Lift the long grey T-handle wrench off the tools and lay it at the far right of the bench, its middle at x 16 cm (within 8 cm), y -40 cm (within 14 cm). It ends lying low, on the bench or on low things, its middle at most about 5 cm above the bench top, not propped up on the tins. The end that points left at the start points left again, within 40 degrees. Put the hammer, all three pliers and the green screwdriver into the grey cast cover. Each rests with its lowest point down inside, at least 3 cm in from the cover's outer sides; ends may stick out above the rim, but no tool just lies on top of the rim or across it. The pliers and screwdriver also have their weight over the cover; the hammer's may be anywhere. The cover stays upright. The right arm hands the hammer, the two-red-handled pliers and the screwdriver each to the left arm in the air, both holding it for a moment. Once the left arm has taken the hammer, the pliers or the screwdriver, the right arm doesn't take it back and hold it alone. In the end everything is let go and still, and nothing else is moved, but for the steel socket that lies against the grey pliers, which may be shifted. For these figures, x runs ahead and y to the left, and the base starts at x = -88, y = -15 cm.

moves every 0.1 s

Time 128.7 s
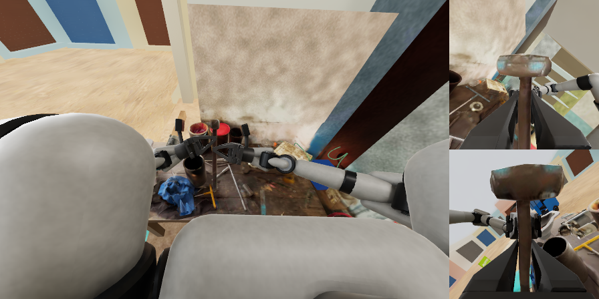C546 R493588334401486508498562578023e607566276 L496580341592472528505437422022e413539265

R497498497 L502496502501500499479
R497499497 L502495502501500499479
R497499497 L502497502
R497499497 L501497502
R497499497 L501497501
R497499497 L502497501
R497499497 L501498501
R497499497 L501498502
R497499497 L501498501
R497499497 L501498501
R497499497500499500518 L501498501
R497499497500499500518 L501498501
R497499497500499500517 L501498501
R501504501 L501497501
R502506501 L501497501
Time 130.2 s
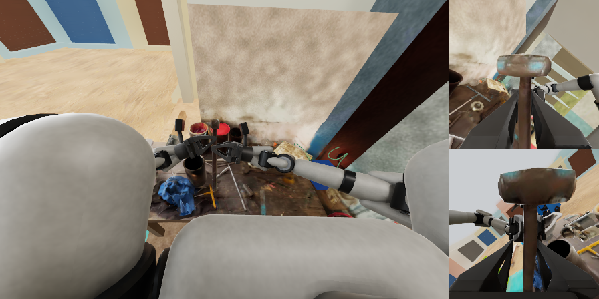C546 R492586333401485507496562579041e607566277 L496581341592473528505437423022e413539265

R502506501 L501498501
R502505501 L501498501
R504506501 L500498501
R507506501 L500498500
R510507500 L490498500
R513507500 L478499501500499501490
R515507500 L466500502497497506490
R518511502498502498500 L458501504494494512490
R519511503499502498500 L454501504492492515490
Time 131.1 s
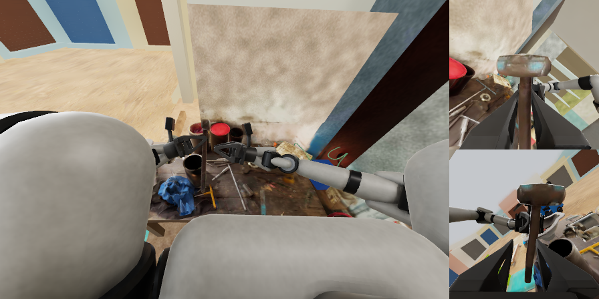C546 R495585332402483505493561579041e609564275 L484582341593484533514433427022e412532261

R520513504499503497500 L458499501492493515490
R521514505498503497500 L463497498491494514490
R520514504498503497500 L464496499492494514490
R520513504498503497500 L462497499492494515490
R520512504498502497500 L461498499492494515490
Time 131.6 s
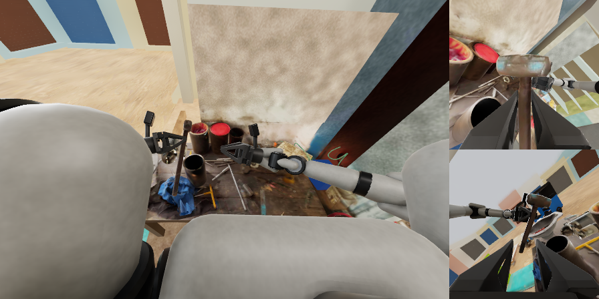C546 R501585331402483505493561579041e611561273 L467584341590514542538428442022e413518252

R521511504498502497506 L460498500492494515490
R521512504498503497506 L459499501492494516490
R521512504498503497507 L459501501492494516490
R520511504498503497500 L460502500493494515490
R520511504499502497505 L460503501493493515490
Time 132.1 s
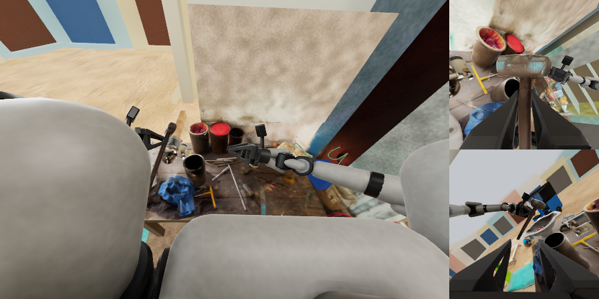C546 R507586331402483505493561579049e614558270 L449586341578543546562433458022e415511247

R521510503499502498500 L459504500492493515490
R521511504498503497505 L460505500492494515490
R521512504498503497500 L460506501492494516490
R520510503498503497505 L459508501492493516490
R521510503498503497500 L462509501492494515490
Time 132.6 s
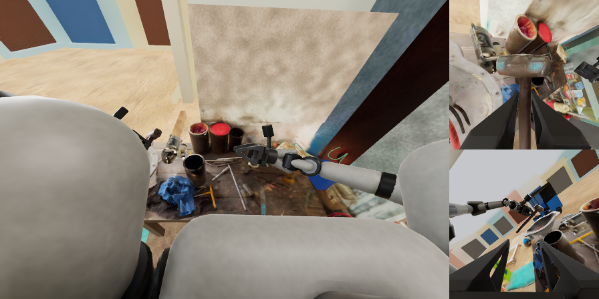C546 R513585330402482505493561579055e616554268 L431592340558569543581447476022e415510247

R521510503498502497505 L464510501492494515490
R521510503498502497500 L465511501492494515490
R521510504498503497500 L464513500491494515490
R522510504498503497500 L464515499491494515490
R521509504499503497500 L465518499491494515490
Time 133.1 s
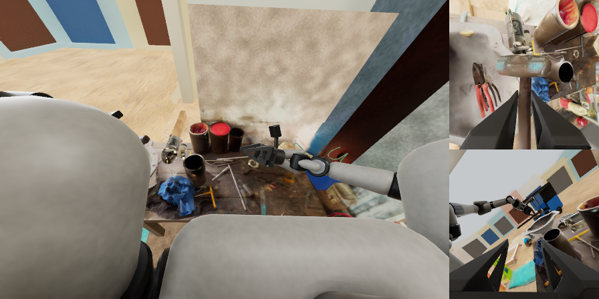C546 R519585330402482505493561579059e618550266 L415599340534587535594467491022e414513252

R521510504499503497500 L466520499491494515490
R521510503498503497500 L468522500491494515490
R522510503498503497500 L470523500491494515490
R522510503498503497500 L474526500491494515490
R522510504498503497500 L476528500491494515490
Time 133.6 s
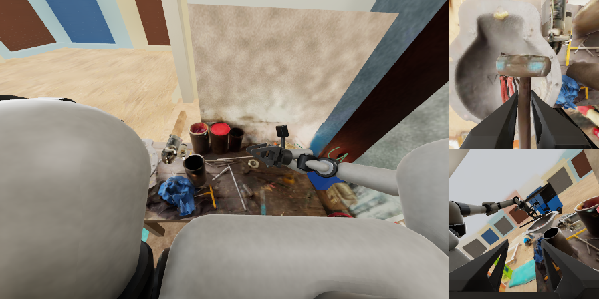C546 R525584329402482505493561579059e619547264 L402611340507597523600492503022e413522260

R521510504498503497500 L481528500494496510490
R519509504499503497500 L486524500497498505490
R518510504498503496500 L487519499498498504490e498517506
R515511504498503496500 L487509501499498503490e498511502
R514511504498503497500e503500495 L488508498
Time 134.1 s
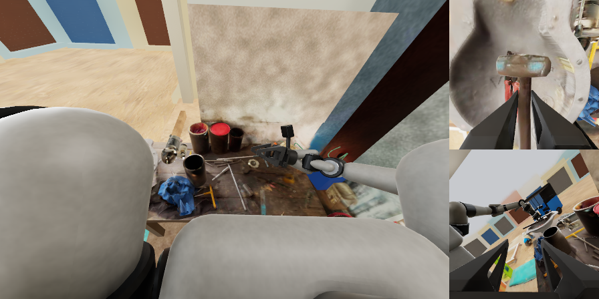C546 R529584329402482505493560579059e620545262 L399621342500598519600498506022e413530266

R513510504498502497500 L491510496
R513512502497502497500 L490510497
R510511500497502497500 L490507498
R511511501497502497500 L490504501
R510510501498502497500 L490503501
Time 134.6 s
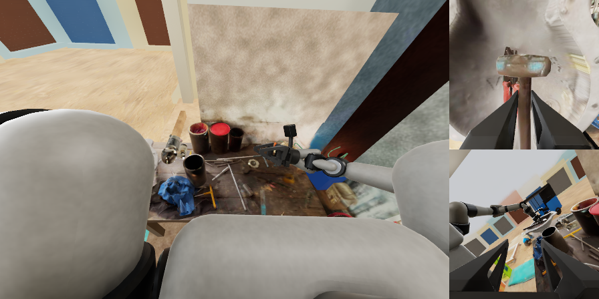C546 R531584330402482505493560580059e621545262 L398627341501599517600498506022e413533267

R510511502498502497500 L489504500
R511511502497503497500 L491504499
R510511502497503497500 L491502499
R510511502497502497500 L492500498
R508510502498502497500 L492500497
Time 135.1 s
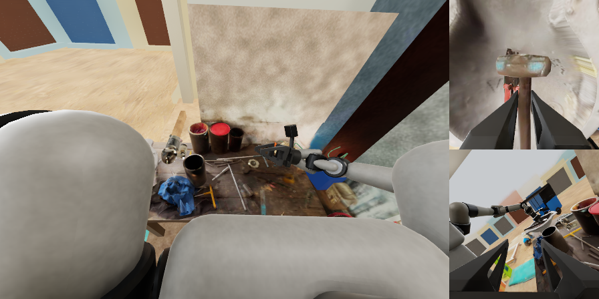C546 R532584329402482505493560579059e621544261 L397628341500598518600498507022e413534268

R508511502498502497500 L492500497
R508511503498503497500 L492500497
R508511503498502497500 L492500497
R506509502498502497500 L494500497
R505506502 L495500497
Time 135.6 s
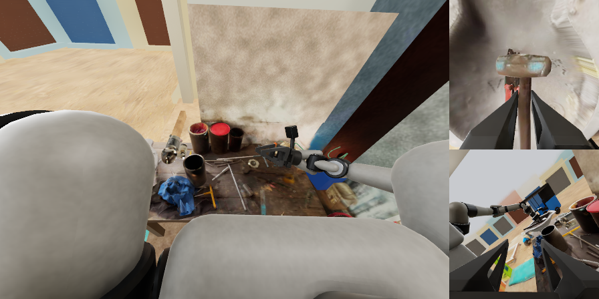C546 R533585330402483506495561579059e621544261 L396628341500598518600499507022e413534268

R503504501 L495500497
R501502500 L496499498
L497499499
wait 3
L501500501
L501502501
L501503501
L501505500
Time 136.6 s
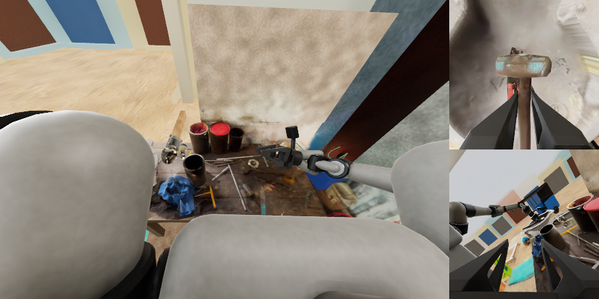C546 R533586330401484507496562579059e621544261 L395628341499598518600500507022e413534267

L501506500
L502507501
L502508500
L503509499
L503510499
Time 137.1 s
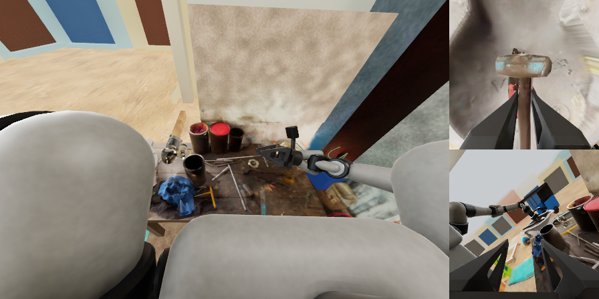C546 R533586330401484507496562579059e621544261 L394629341498598518600500507022e413535268

L503510499
L503510499
L504510499
L504511500
L500500500500500500490
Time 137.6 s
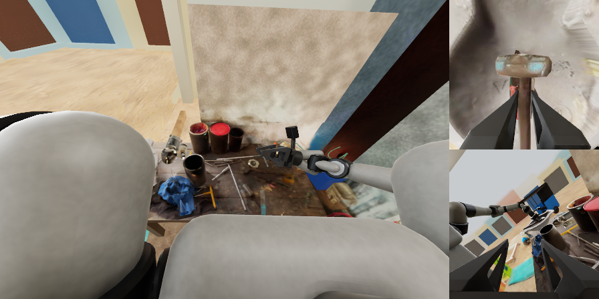C546 R533586330401484507496562579059e621544261 L393629342498598519600501508022e413535268

L500500500
L503503499
L503504499
L503503499500500499515
L503501499500500499515
L503501498499500499514
L504504498
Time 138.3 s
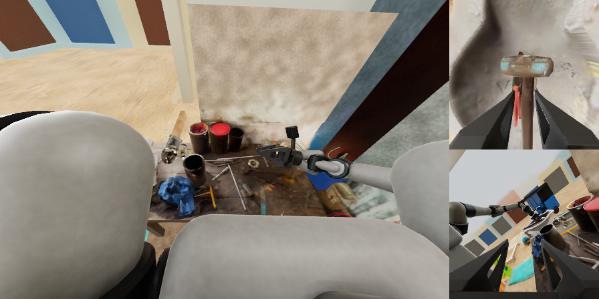C546 R533586330401484507496562579059e621544261 L392627342497598520600502508035e413534268

L506506498
L507507497
L507507497
L505506497
L504505498
L504504498
L503503499
L501502499
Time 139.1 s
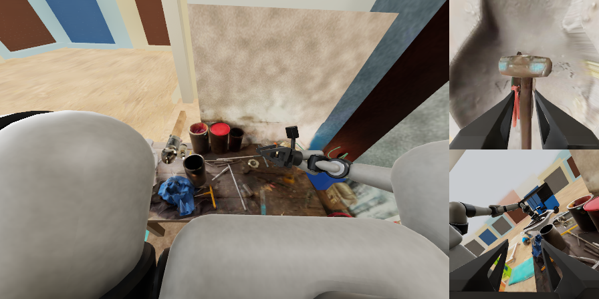C546 R533586330401485507496562579059e621544261 L393628342497598520600501508035e413534268

hold
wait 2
L499492500
L500483500
L499471499502500501507
L496459501504500502507
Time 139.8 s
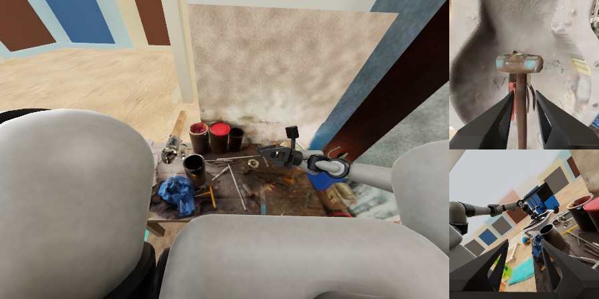C546 R533586330401485507496562579059e621544261 L395622342499598520600499507039e413530265

L493452494510500503531
L493450487515500503528
L492450477516499503518
L489449474516498504500
L492467484510499503500
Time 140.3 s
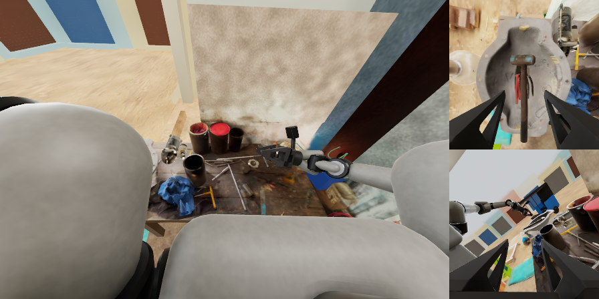C546 R533586330401485507496562579059e621544261 L394600334496591541600501507069e414510248

L493486495503499502500
L498497502
L499498502
L499498502
L499498502
L499498502
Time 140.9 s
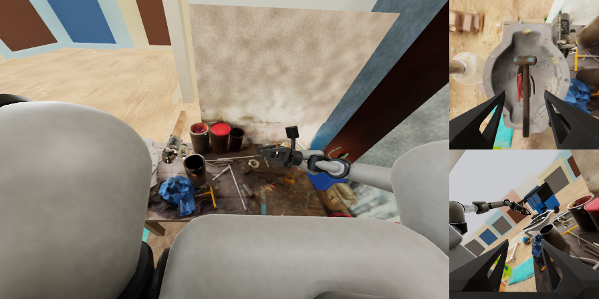C546 R533586330401485507496562579059e621543261 L393598334496590543600502507069e415508245

hold
hold
hold
hold
hold
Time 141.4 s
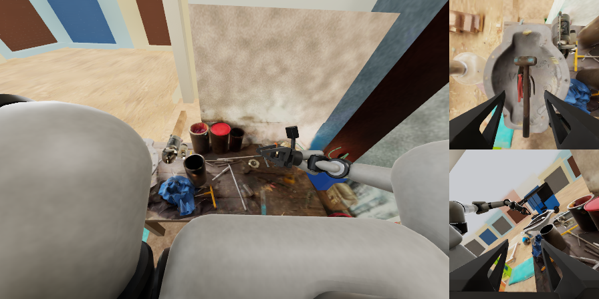C546 R533586330401485507496562579059e621543261 L393598334495590543600502507069e415508245

hold
hold
hold
hold
hold
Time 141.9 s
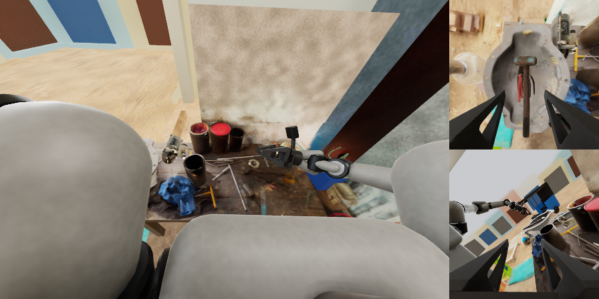C546 R533586330401485507496562579059e621543261 L393598334495590543600502507069e415508245

hold
hold
hold
hold
hold
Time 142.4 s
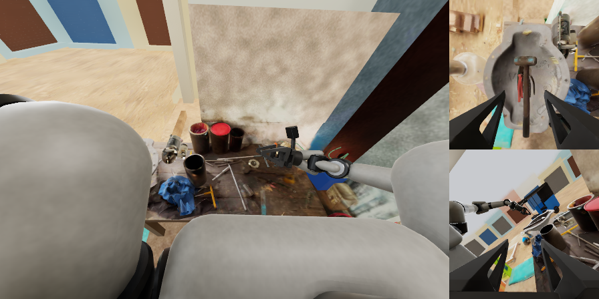C546 R533586330401485507496562579059e621543261 L393598334495590543600502507069e415508245

done
